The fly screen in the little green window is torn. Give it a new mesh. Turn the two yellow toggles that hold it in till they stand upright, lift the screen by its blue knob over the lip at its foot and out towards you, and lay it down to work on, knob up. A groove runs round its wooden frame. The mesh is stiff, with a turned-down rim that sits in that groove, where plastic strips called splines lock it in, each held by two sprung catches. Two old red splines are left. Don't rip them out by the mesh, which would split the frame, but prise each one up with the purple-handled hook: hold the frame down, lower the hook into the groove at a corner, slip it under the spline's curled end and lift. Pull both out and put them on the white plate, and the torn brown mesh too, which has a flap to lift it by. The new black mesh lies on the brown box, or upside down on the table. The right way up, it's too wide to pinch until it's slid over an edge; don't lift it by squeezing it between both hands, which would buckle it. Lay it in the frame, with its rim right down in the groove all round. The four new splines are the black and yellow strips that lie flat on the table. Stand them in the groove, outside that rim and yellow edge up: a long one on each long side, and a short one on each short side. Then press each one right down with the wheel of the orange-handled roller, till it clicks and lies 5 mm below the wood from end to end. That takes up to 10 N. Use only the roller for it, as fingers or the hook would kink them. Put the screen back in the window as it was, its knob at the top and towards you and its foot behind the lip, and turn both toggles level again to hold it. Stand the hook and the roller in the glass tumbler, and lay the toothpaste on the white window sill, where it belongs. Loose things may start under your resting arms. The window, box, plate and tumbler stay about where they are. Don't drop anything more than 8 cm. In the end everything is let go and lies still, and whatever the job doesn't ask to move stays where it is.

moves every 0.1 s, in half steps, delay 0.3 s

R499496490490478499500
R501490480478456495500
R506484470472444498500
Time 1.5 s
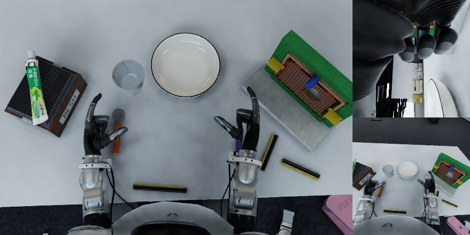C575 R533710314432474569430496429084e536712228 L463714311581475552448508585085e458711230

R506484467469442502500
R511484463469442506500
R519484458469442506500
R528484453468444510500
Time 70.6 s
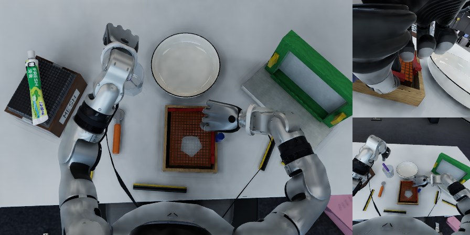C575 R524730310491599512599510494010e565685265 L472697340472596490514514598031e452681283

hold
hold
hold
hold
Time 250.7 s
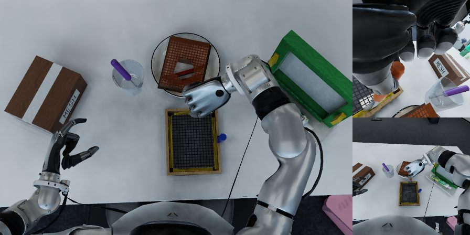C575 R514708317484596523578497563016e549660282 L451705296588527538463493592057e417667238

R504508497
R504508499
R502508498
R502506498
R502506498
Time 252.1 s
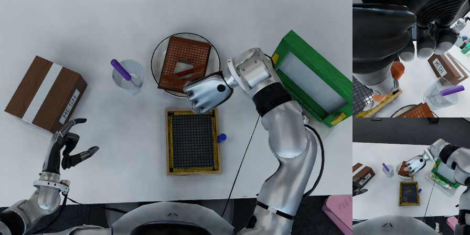C575 R512699318487596526579494561016e548655282 L451705296588527538463493592057e417667238

R384446540529550542490
R393452535518560545490
R414456529503566541490e489522507
R428458525493568539490e483520508
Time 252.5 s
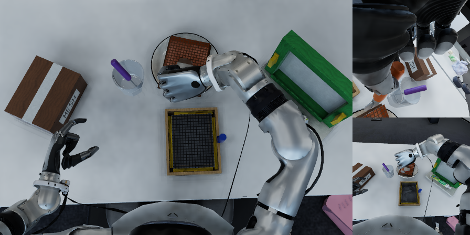C575 R495692326483585549591494541016e548656282 L451705296588527538463493592057e417667238

R447472519480566534490
R460482513470564528490
R477478509479542520490
R489478505490520513490
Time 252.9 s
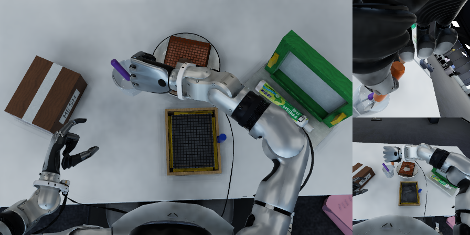C575 R483690330489584554599512501016e546660283 L451705296588527538463493592057e417667238

R494480503499504508490
R492482501501500508490
R492482501501500508490
R492480501503500508490
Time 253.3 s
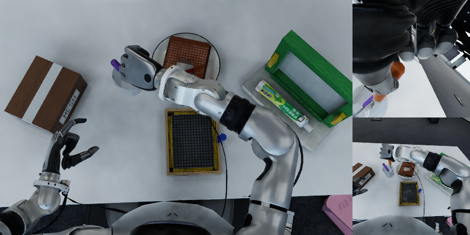C575 R481690331494588547597517482016e543663284 L451705296588527538463493592057e417667238

R494486499
R496490499
R498494500
hold
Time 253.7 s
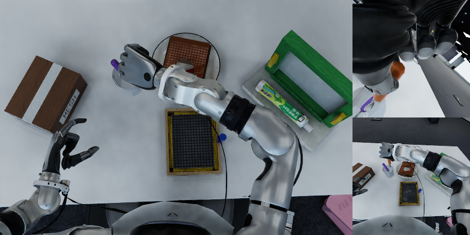C575 R480688332492587548596520481016e543663284 L451705296588527538463493592057e417667238

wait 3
R500514502
R497528506
R495546507
R495558509
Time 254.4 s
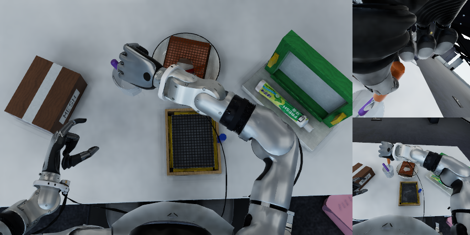C575 R480688331490587548596521482016e543664284 L451705296588527538463493592057e417667238

R496560512
R496556512
R499544510
R499538508
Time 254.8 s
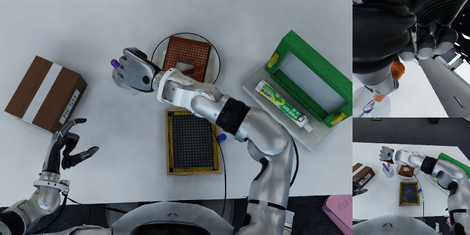C575 R478696332489588547596522482016e541667284 L451705296588527538463493592057e417667238

R499532506
R499530504
R499526504
R498524502
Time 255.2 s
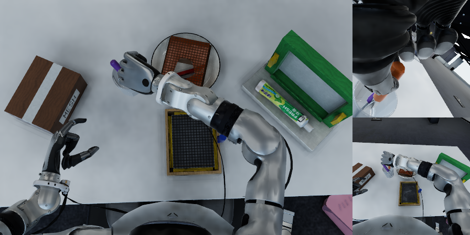C575 R478703334489587548596522482016e539671284 L451705296588527538463493592057e417667238

R498522502
R500522500
R500522502
R498518500
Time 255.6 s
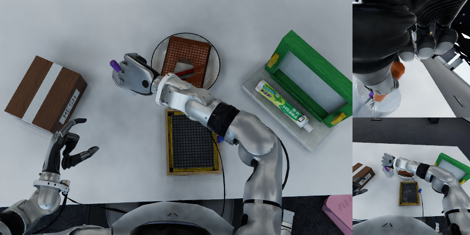C575 R477706334489587548596522481016e538673284 L451705296588527538463493592057e417667238

R498514500
R500510498
R500508498
R501508496
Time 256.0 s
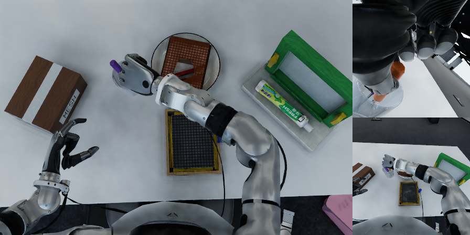C575 R477708335490587548596522481016e537674284 L451705296588527538463493592057e417667238

R501508496
R500506498
hold
hold
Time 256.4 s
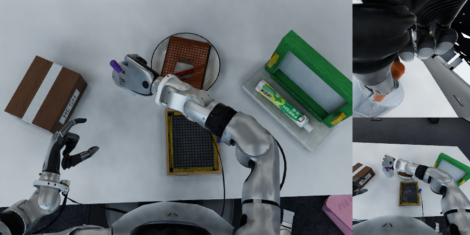C575 R478709335490587548596521481016e537674284 L451705296588527538463493592057e417667238

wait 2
R498498498498498498514
R498498498498498498505
R500498498498500500519
R500496498500500500518
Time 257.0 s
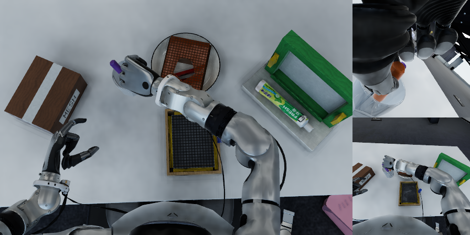C575 R477709335491587548596521481016e537674284 L451705296588527538463493592057e417667238

R501472492500500500509
R502450486
R501432480
R497432475
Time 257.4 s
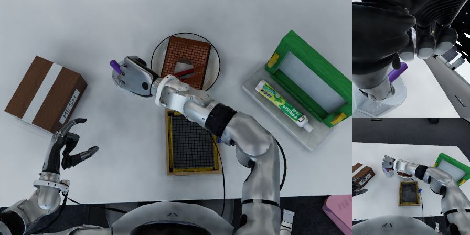C575 R478708334492587548597519482032e538673284 L451705296588527538463493592057e417667238

R496456481
R495478489
R495490495
R498492498
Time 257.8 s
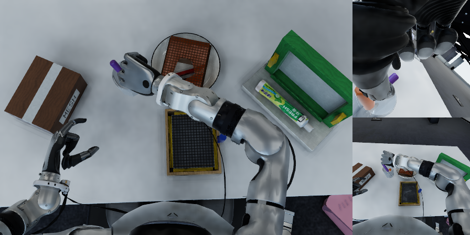C575 R479698332492587549596519482032e541669284 L451705296588527538463493592057e417667238

R498492500
R498494498
R500496500
hold
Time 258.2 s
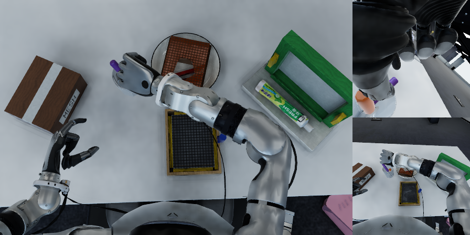C575 R478698331491587548596519482032e541668284 L451705296588527538463493592057e417667238

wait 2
R519504492488512517500
R539508483473524535500
R549510476466532546500
R546508472463532550500
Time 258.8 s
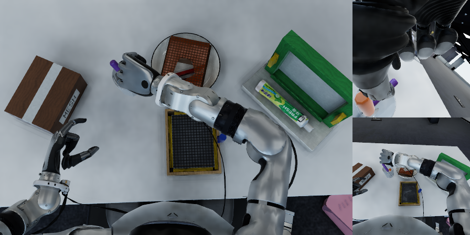C575 R479697331490588546596521480032e544670283 L451705296588527538463493592057e417667238

R548508470464534548500
R554510471464536546500
R561512467462538542500
R563514466462538542500
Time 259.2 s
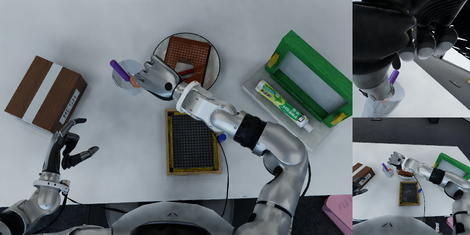C575 R490701327474592529580538453032e554677277 L451705296588527538463493592057e417667238

R568520460461540539500
R570522457461540537500
R571526449459540533500
R574528445458542531500
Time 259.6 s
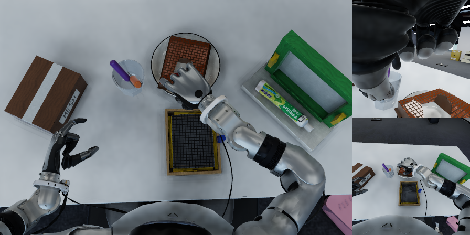C575 R503706321457589516555539426032e563683267 L451705296588527538463493592057e417667238

R574532439456540529500
R573534433456540527500
R568538426455536524500
R566540422455534522500
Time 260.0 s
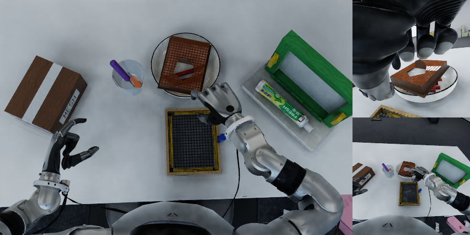C575 R518712311445583506525523406032e571684254 L451705296588527538463493592057e417667238

R539524451470520514500
R511506477489508509500
R495498493
R497504492
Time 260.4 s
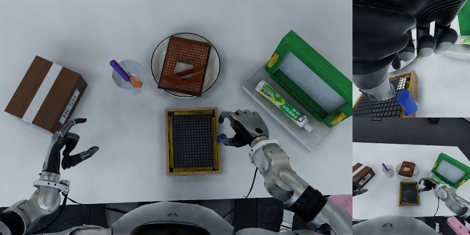C575 R531719299436577498502499400032e576682243 L451705296588527538463493592057e417667238

R497508490
R497508490
R497508492
R499506494
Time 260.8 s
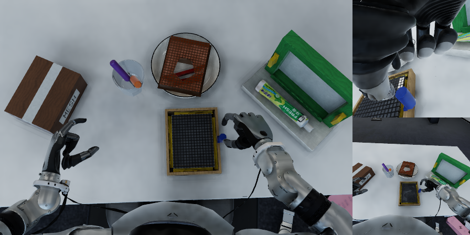C575 R530718300434576499502500400032e576681241 L451705296588527538463493592057e417667238

R501504496
hold
hold
hold
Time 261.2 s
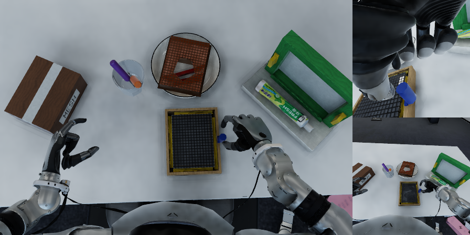C575 R530719298434575498502499400032e576681241 L451705296588527538463493592057e417667238

R502514500
R502526500
R502530502
R502526502
R502522502
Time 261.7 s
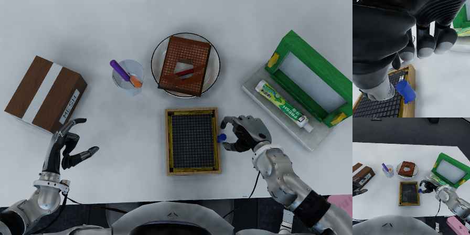C575 R530721298434575497502498400033e576682240 L451705296588527538463493592057e417667238

R502520502
R502518502
R500518502
R500516502
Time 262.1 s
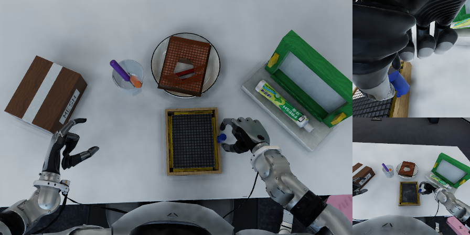C575 R530725298434575497502498400033e575684240 L451705296588527538463493592057e417667238

R500512500
R502506500
R500502500500498498485
R500500502500498498485
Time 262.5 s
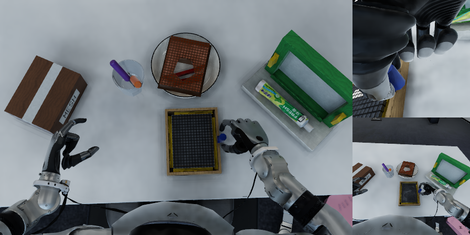C575 R530727298434575497502498400033e575685241 L451705296588527538463493592057e417667238

R500500502500498498494
hold
hold
hold
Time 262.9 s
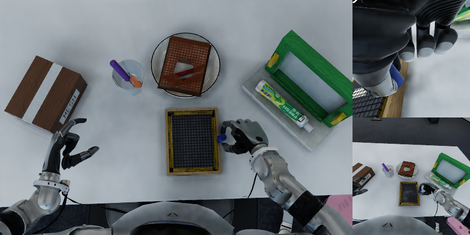C575 R530728298435576497503498400021e575685241 L451705296588527538463493592057e417667238

R498500500500500500481
R498500500500500500481
R500500500500500500487
R500500500500500500487
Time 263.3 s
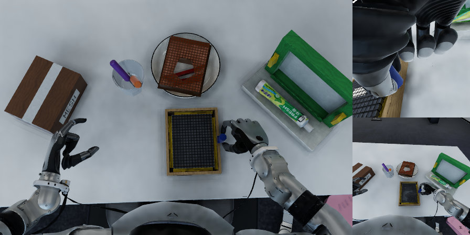C575 R530728299435576497503498400016e575685241 L451705296588527538463493592057e417667238

R500500500500500500487
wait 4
R499480496
R497462494
R509440479
R520426466
R531420460
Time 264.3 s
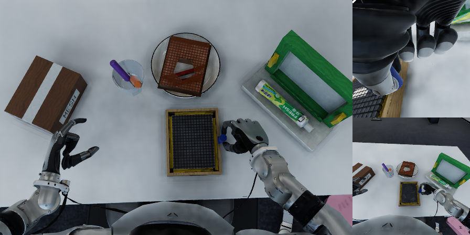C575 R531726298437577496503498400016e576682239 L451705296588527538463493592057e417667238

R524410467505498509490
R513410490520488501490
R500410512533476492490
R491402539550466484490
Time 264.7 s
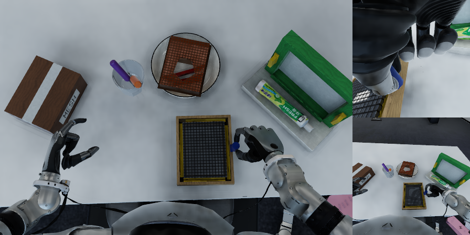C575 R539716289439579494501494400016e579669234 L451705296588527538463493592057e417667238

R502400551560464471490
R510426536549468462490
R513440528542470459490
R517446524538472458490
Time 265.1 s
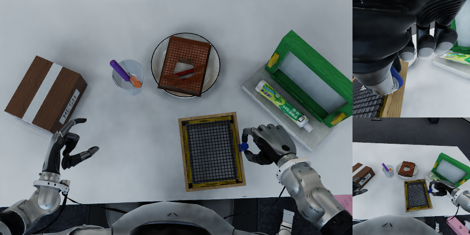C575 R540702291446584502516512402016e578660229 L451705296588527538463493592057e417667238

R519446525538474456490
R523450525538478456490
R523452525536480452490
R527456526534482452490
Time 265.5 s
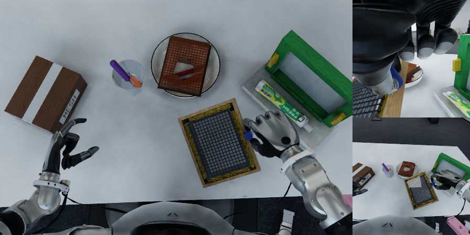C575 R541693295467593513540526412016e578661228 L451705296588527538463493592057e417667238

R529458526533484450490
R531462524531488448490
R535462525529492447490
R539462525529496445490
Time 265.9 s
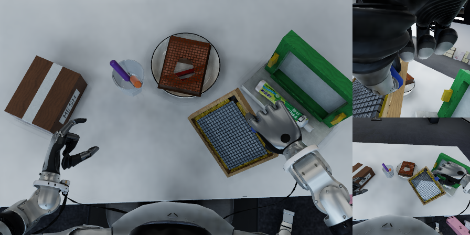C575 R544686298491595528559528425016e578660228 L451705296588527538463493592057e417667238

R541464525529498445490
R543464524527502445490
R545466524525506443490
R545472524525508443490
